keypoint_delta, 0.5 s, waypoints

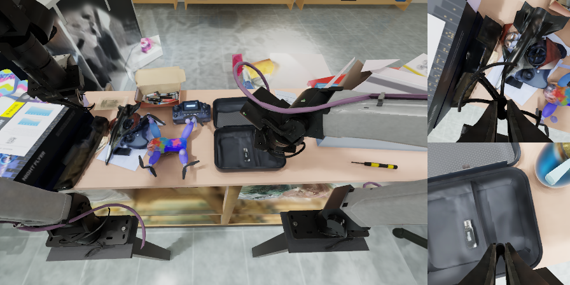R 169 450 308, 12 88 46, 98 -4 -18, 8. L -360 348 362, -9 98 19, 94 2 34, 9. Camera 558, 1 83 56, 100 -1 0

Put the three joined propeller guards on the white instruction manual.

R426528530457498494448500513 L370492517480499502497500491
